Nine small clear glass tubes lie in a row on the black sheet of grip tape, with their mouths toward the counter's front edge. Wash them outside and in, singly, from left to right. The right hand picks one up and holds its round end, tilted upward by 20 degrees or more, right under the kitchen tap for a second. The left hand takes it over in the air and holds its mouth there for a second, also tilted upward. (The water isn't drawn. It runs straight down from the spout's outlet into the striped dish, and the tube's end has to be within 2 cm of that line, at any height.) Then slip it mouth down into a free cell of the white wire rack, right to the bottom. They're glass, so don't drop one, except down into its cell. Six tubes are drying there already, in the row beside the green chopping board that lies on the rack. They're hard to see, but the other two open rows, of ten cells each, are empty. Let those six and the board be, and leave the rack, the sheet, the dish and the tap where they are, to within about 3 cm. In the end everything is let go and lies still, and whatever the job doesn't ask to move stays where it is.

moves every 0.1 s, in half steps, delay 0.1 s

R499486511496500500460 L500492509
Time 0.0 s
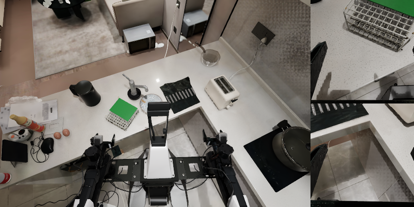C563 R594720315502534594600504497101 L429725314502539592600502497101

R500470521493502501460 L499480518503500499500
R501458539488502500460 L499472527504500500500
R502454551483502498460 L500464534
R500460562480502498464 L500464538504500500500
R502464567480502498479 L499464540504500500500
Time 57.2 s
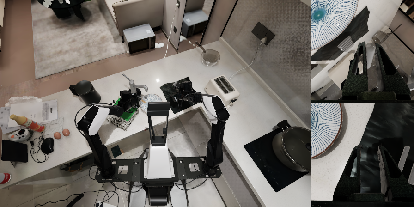C563 R540737391453572551578506563020 L481728381545558568473436572010

R556512526489530487500 L500496500464452444491
R549516522490526490500 L500498500481474469491
R544522519490524490500 L500498500497494494491
R533524515491518491500
R525524513495512493500
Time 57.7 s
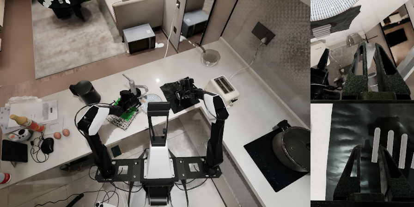C563 R552739396473580553590502543020 L481728382545558568440463571010

R517526507496508495500
R511526504496506498500
R507522504
R505520503
R506520501
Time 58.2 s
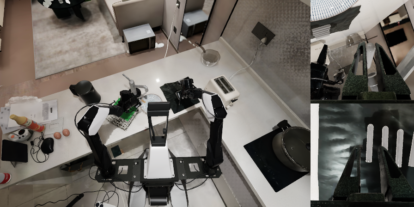C563 R554743397477582553592501539020 L481728382545558568440463571010

R506520501
R505522503
R504522502
R505516503
R506510501
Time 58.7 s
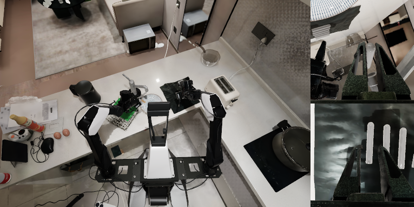C563 R554747397477582553592501538020 L481727382545558568440463571011

R505504503 L500500500521528532491
R504502502 L500500500542554564491
R504502502 L500500500548562572491
R504502502 L501500498548562572491
R504502502 L501500498547562573491
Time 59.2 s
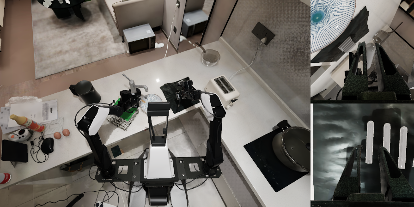C563 R554748397478582552592501538020 L481727382545557568493426567011

R504502502 L500500500547562573491
R504502502 L501500498549562572491
L500500500549562572491
L498500499548560572491
L498500499548560572491
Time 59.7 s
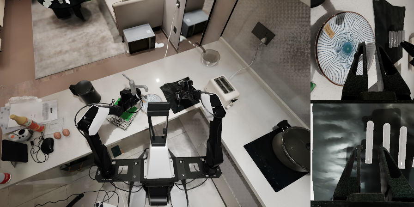C563 R554748397478582553592501538020 L481727382545557569572431509011

L498502499547562573491
L497500501548562574491
L483492486530538541491
L469484469511516508491
L455478457509514500491
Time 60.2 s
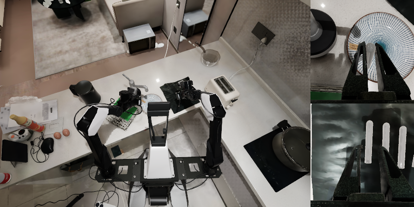C563 R555748397478582553593501538020 L480726380547557568587483453011

L449478452510516499491
L445486450509516500491
L444490449509514500491
L444494449509514500491
L444496449509514500491
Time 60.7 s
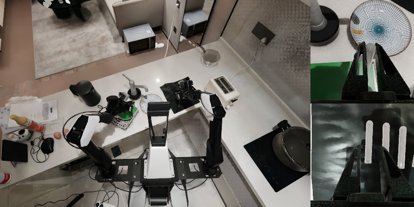C563 R555748397478582553593501538020 L469722368558551563578487439011

L443498451511514501491
L443500451511514501491
L442502448508514502491
L442504448508514502491
L445506454506510501491
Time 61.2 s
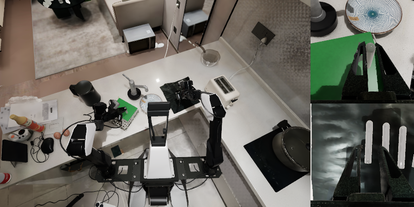C563 R555748397478582553593501538020 L457721355569545557566495425011

L449508461504508500491
L459508466504506500491
L463508471504504502491
L472510476502506501491
L476510482499504497491
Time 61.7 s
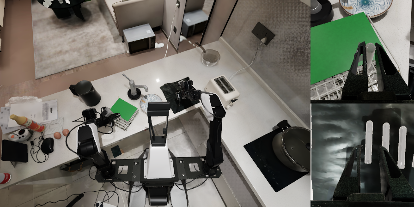C563 R555748397478582553593501538020 L448723345574542553558500418011

L481512489
L484514491498500499491
L491514495
L494514499
L498516499
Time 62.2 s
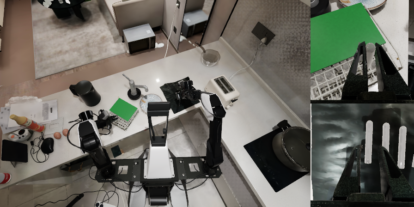C563 R555748397478582553593501538020 L444726342575542551556501417011

L498516499
L501518498
L501518498
L502512496
L502506496
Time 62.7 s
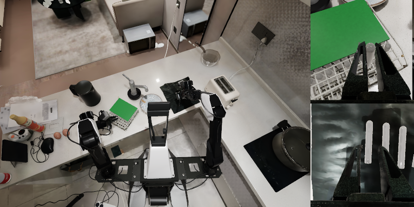C563 R555748397478582553593501538020 L444729343575541552556502417011

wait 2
L501504498
L501508498
L500508500
L500508500
L503510499
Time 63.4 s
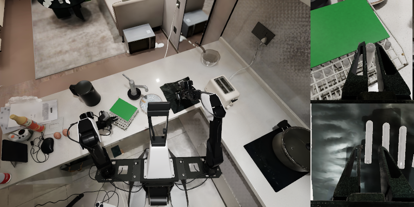C563 R555748397478582553593501538020 L444730343575541552556501417011

L503512499
L504518497
L502524496
L500524496493498501491
L497524494490496501491
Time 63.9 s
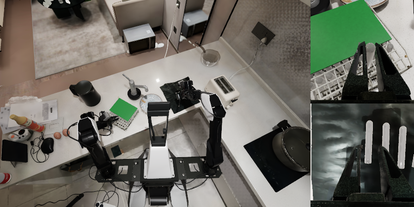C563 R555748397478582553593501538020 L445730343576538552554505416011

L497524494488496500491
L497524494488496500491
L497524494488496500491
L497524494488496500491
L497524494488496500491
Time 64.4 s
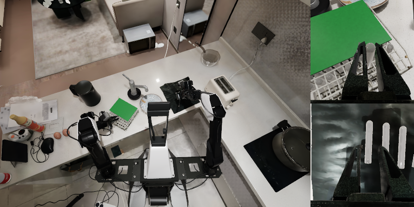C563 R555748397478582553593501538020 L445730344577538552554505416011

L497524494487494502491
L497524494487494502491
L495524493489496503491
L495524493489496503491
L495524493487494502491
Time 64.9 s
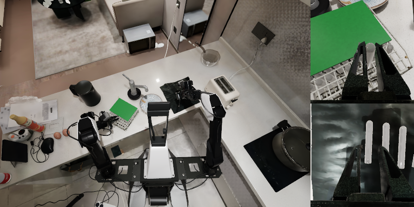C563 R555748397478582553593501538020 L445730344577537552554506416011

L495524493487494502491
L495524493487494502491
L495510493487494502491
L495496493487494502491
L497484494490496501491
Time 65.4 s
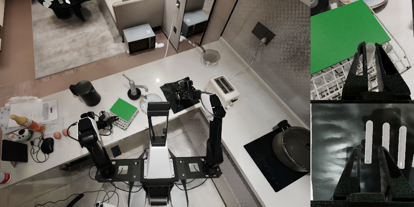C563 R555748397478582553593501538020 L445730343577539551555503416011

L496472498
L500466500
L499468502
L499484502
L499496502
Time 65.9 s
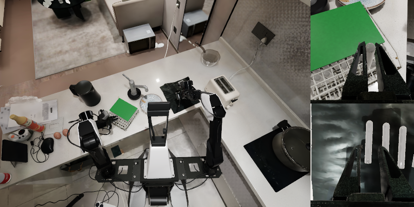C563 R555748397478582553593501538020 L445726342576542550556499417011

L500506500
L500510500
L501514498
L501516498
L501516498
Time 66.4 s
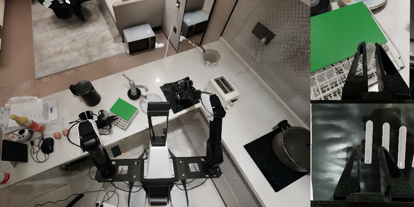C563 R555748397478582553593501538020 L444727342575541552556501417011

L501516498
L501510498
L501506498
hold
hold
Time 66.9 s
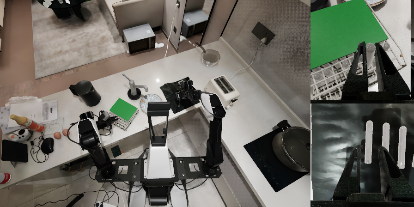C563 R555748397478582553593501538020 L444729342575541551556501417011

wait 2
L500502500
L500506500
L500506500500502500491
L501508498
L500508500500504500491
L502510501
L502512501498502499491
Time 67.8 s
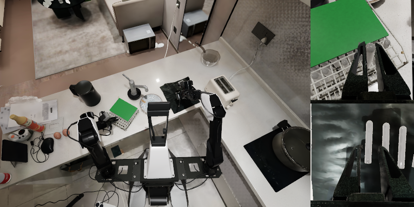C563 R555748397478582553593501538020 L444731342576542550555501416011

L502514501500504500491
L501512498
L500506500
hold
hold
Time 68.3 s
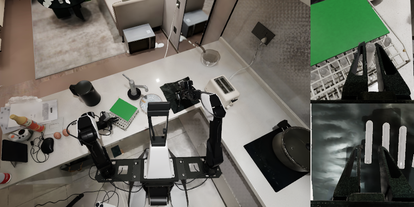C563 R555748397478582553593501538020 L444733342577541549553501415011

hold
R503514495 L500506500500502500491
R505528491 L500510500
R507538488 L500512500498504499491
R506538489 L500512500
R504532493 L501512498496502498491
R502526496 L500510500499504497491
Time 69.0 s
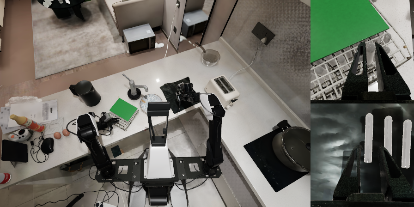C563 R556754396478582553593501537020 L444736342578542546551500414011

R501522498 L500510500
R501520498 L499510502
R499514497 L500504500
R499514497 L500506500500502500491
R500514500 L500508500
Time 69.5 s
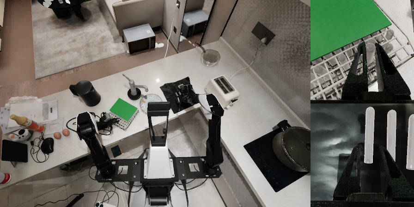C563 R556758396478582553593501537020 L444738342579541545549501413011

R501518498 L500510500500504500491
R501520498 L501510498
R499514497 L502506501
R499508497
hold
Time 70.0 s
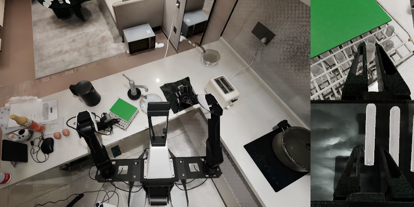C563 R556761396478582553593501537020 L444740342580541544547501412011

hold
hold
R500500500500500500480 L500498500500500500521
R500500500500500500480 L500498500500500500521
R500500500500500500490 L500498500500500500516
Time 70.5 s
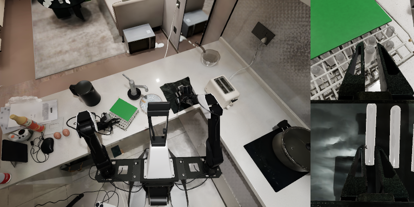C563 R556761396478582553593501537010 L444740342580541544547501412021

R500500500500500500491
R500500500500500500491
hold
hold
R500482500 L500484500500496500500
R500466500 L500468500500494500500
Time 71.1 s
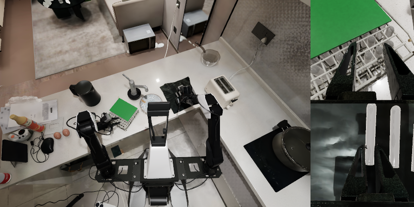C563 R556761395478582553593501537010 L444740342580541544548500412030

R496440498 L504446505500488500500
R492418502504498502491 L508436511497482496500
R469418499510488508491 L522446523497478494500
R450430496515478510491 L538466530489476487500
R434450487516472513491 L550480530487480482500
